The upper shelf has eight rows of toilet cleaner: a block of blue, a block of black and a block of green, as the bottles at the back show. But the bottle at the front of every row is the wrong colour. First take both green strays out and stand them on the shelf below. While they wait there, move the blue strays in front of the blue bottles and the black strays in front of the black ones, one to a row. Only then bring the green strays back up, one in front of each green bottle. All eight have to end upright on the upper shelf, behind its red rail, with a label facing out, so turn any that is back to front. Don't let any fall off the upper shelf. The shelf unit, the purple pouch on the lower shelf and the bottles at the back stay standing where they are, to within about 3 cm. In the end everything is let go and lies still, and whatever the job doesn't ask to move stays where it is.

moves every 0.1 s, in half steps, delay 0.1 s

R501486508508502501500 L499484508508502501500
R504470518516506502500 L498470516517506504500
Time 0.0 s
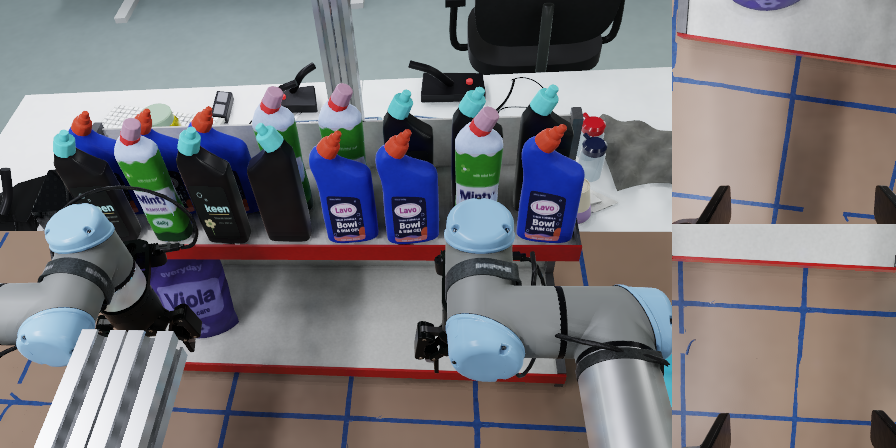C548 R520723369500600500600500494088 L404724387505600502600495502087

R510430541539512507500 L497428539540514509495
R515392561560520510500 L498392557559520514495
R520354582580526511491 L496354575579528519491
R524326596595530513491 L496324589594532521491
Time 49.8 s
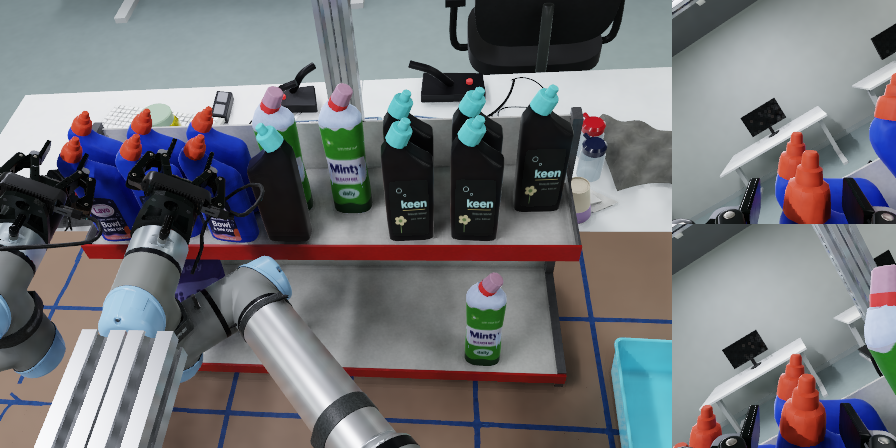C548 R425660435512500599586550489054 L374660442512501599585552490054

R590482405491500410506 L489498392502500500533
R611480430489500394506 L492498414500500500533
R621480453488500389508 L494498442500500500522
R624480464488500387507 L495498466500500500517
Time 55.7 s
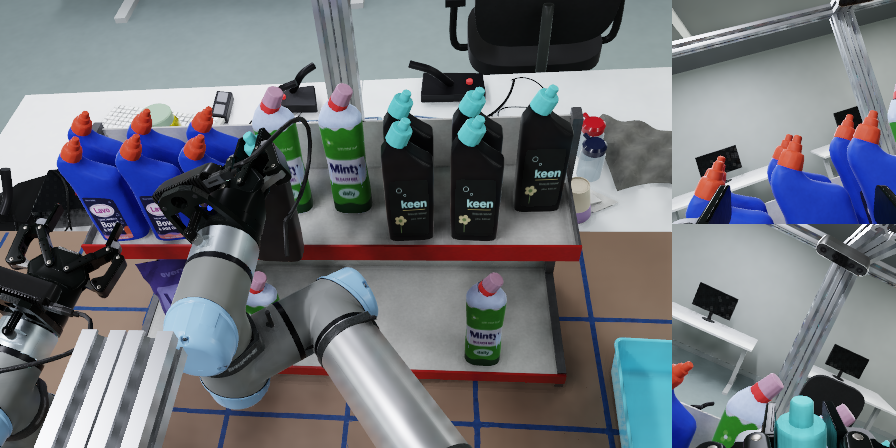C548 R455639413512499599590457489033 L396661409534479592592527472087

R611406315 L700530343532572423500
R620404320498496498490 L700530341532572423500
R624402321 L698530339534572423500
R627402323 L698530339534572423500
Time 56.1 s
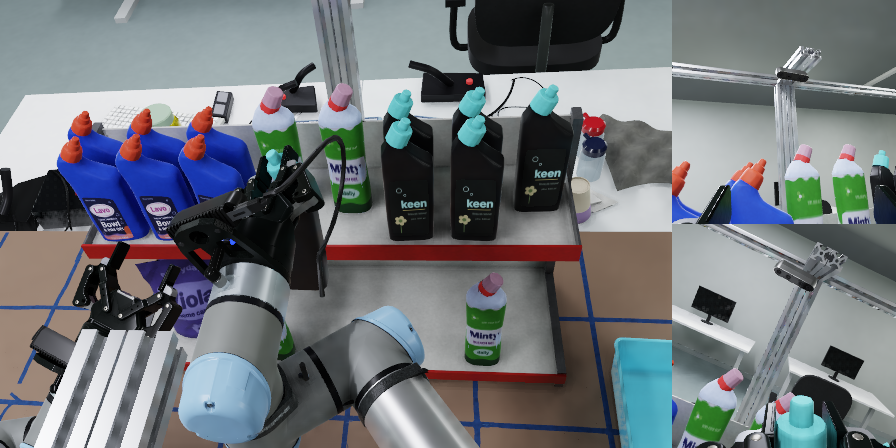C548 R468627390511499599590457490033 L420664390548454575585504448087

R627402323 L696528339534572423500
R625404327500496500490 L696528339533572421500
R623406329 L694530340533572421500
R610416347 L698528345535574418500
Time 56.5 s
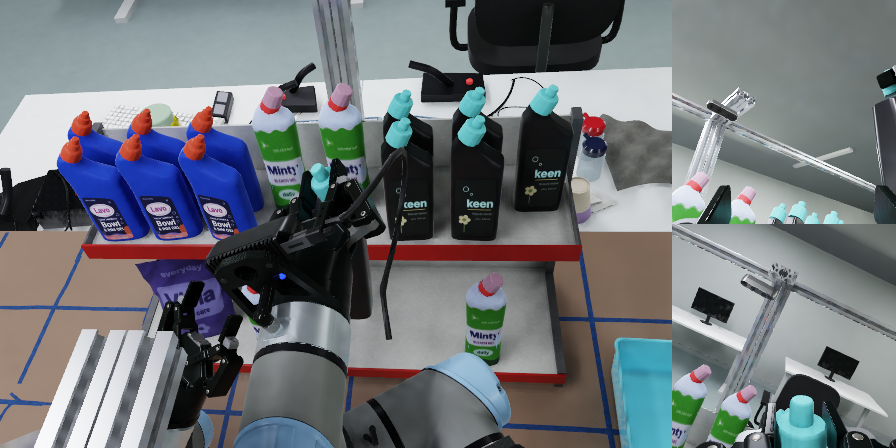C548 R483614369510499600590457491033 L444666372548429552565489425087

R598426363 L701526353535576418500
R574444395 L710520368539578418500
R556458422 L718516381541582416500
R533476451 L708502402539580420500
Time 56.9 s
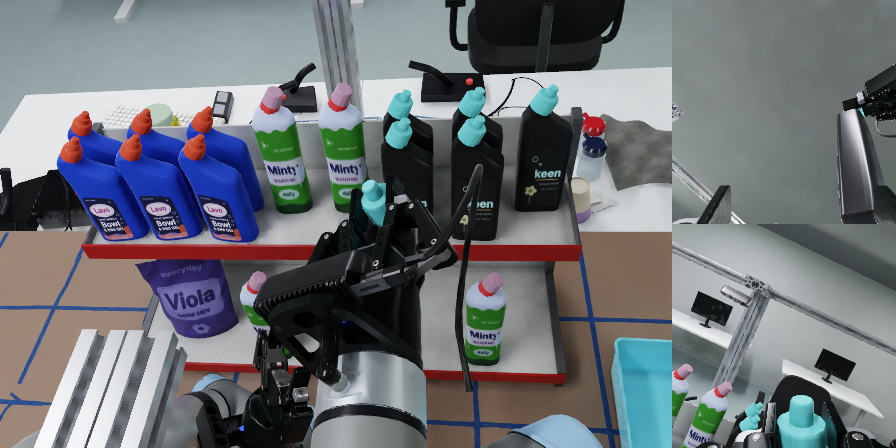C548 R496604352509498600590457491033 L468668355532409526534485407087

R520488473 L699490420540576426500
R510496488 L647462441531558445500
R503500495 L601436460521540463500
L557416476511524478500
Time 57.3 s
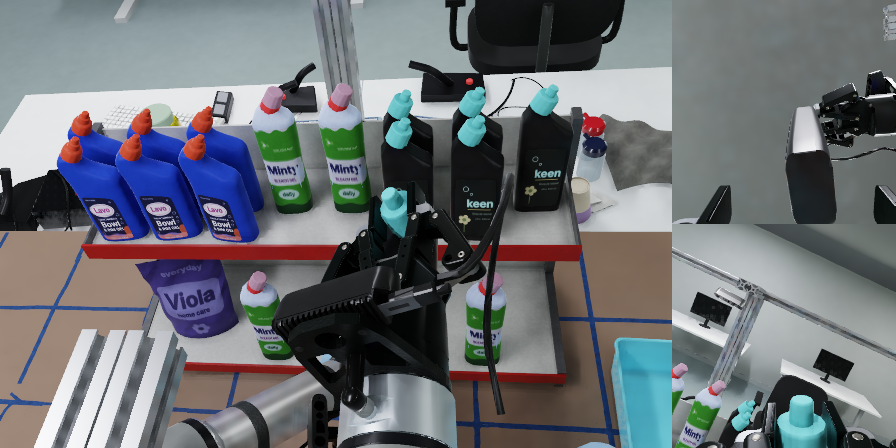C548 R499602347509498600590457492033 L492667345507400504501496400087

R500504502 L529404488505512489500
R500504502 L513412494501506496500
R500504502 L506424497
R499504504 L502442498502502498460
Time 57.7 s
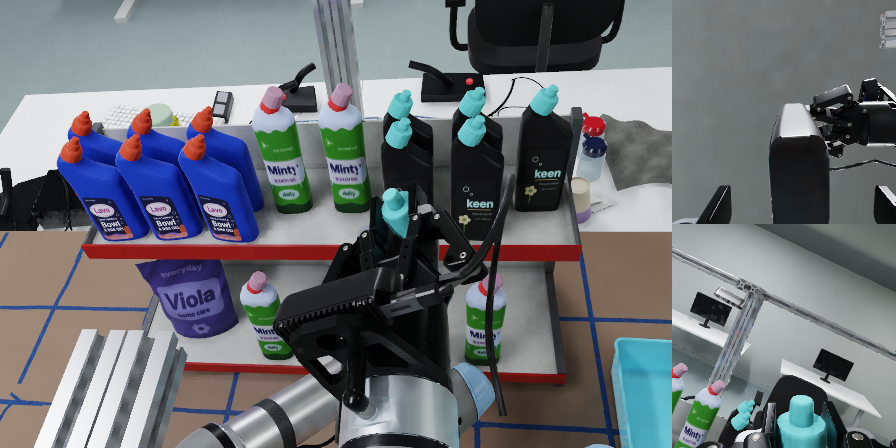C548 R499601347509498600590457492033 L497657343501400500493499400087

R499504504 L500462498500500500460
R499504504 L500478500500500500460
R499504504 L500488500
R499504504 L500492500500500500460
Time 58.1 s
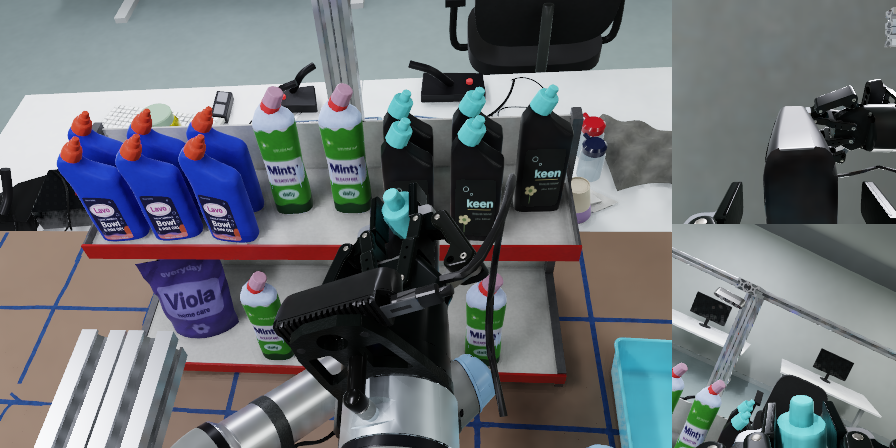C548 R499601347509498600590457492033 L497652343501400500493500400067

R499504504 L500494500500500500460
R499502504 L500496500500500500460
L500496500500500500460
L500498498500500500460
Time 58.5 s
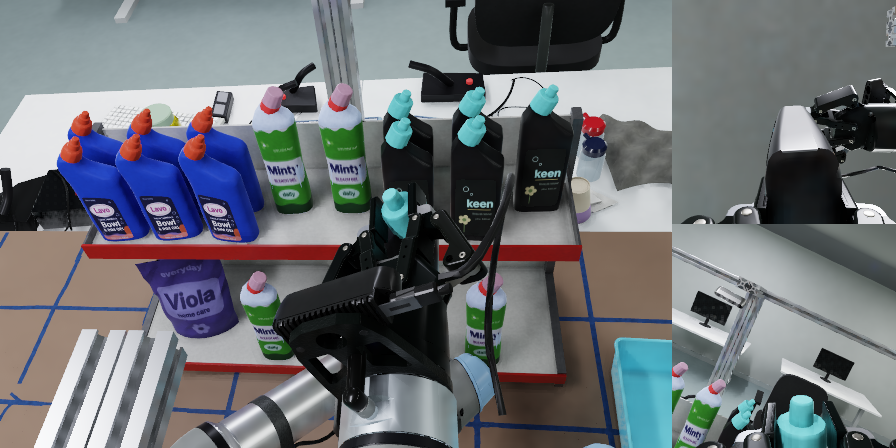C548 R499602347509499600590457492033 L497651343501400500493500400040

L500498498500500500460
L500498498500500500460
hold
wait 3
R500502498500500500522
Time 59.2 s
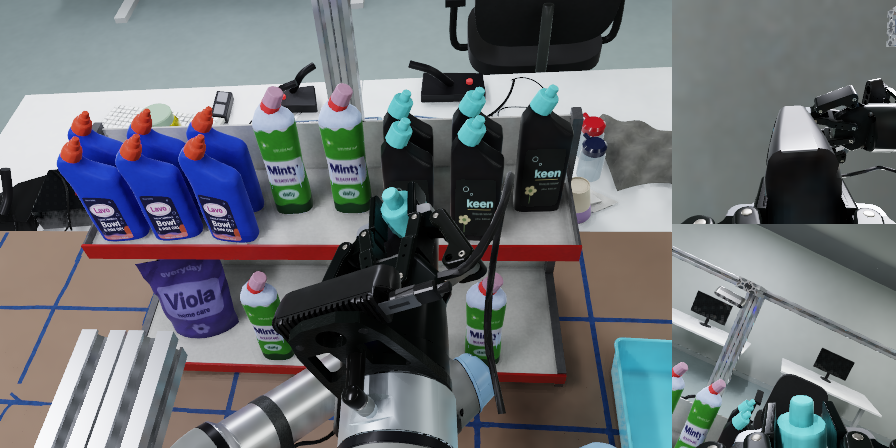C548 R499602347509499600590457492033 L497651343501400501493499400040

R500502498500500500522
R500502498500500500522
R500502498500500500522
R500502484500500500517
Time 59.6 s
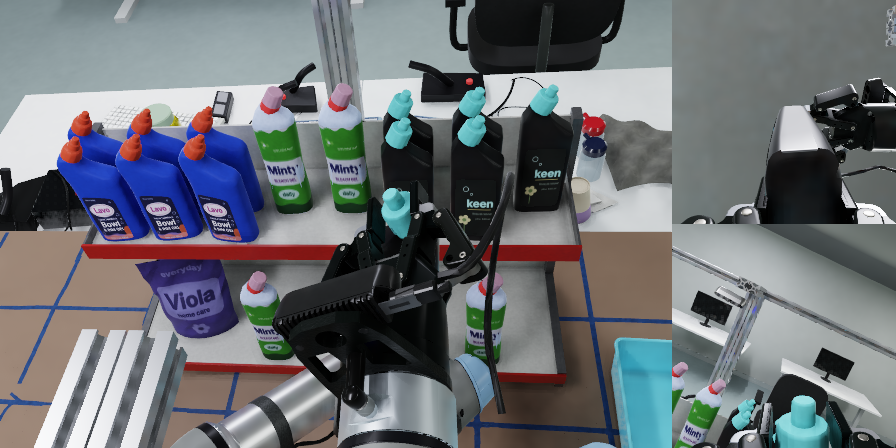C548 R499602347509499600590457492046 L497651343501400500493500400040

R498500470
R494498428501500504500
R491498392499500510500
R487498393503500536500 L498500502500488500490
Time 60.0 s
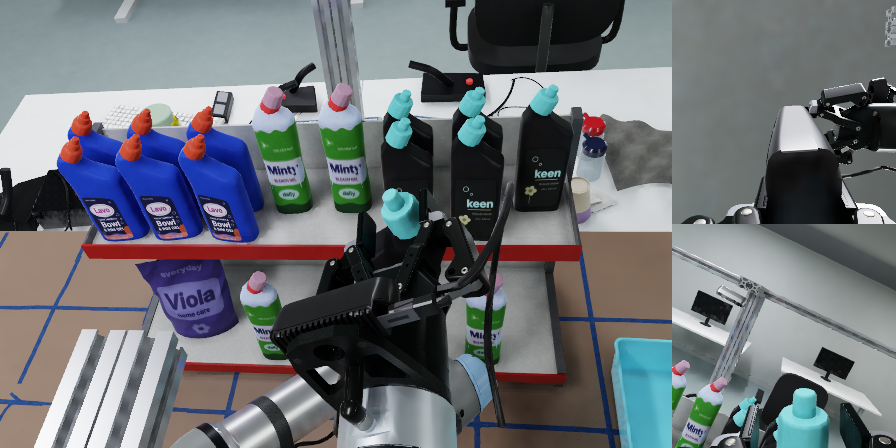C548 R498602344509499600590458492055 L497651342501400500493500400040

R485498405504500560500 L498500502500476500490
R485498433508500584505 L498500502500442500490
R484500456508500598505 L500500502500412500490
R484500472508500602507 L500500502500380500490
